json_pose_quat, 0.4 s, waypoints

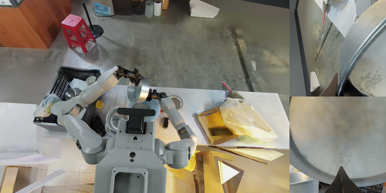R 524 9 296, -17 90 40, 97 9 20, 0. L 580 -6 458, 18 -80 -57, -44 45 -78, 4. Camera -128 -48 1467, 47 2 -88, 5 -100 1
{"right": {"position": [0.524, 0.009, 0.296], "rotation": [0.581, -0.300, -0.458, -0.602], "gripper": 0.000}, "left": {"position": [0.580, -0.006, 0.458], "rotation": [0.027, 0.243, -0.851, 0.465], "gripper": 0.004}}

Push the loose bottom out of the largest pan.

{"right": {"position": [0.518, 0.039, 0.322], "rotation": [0.582, -0.299, -0.457, -0.602]}, "left": {"gripper": 0.000}}
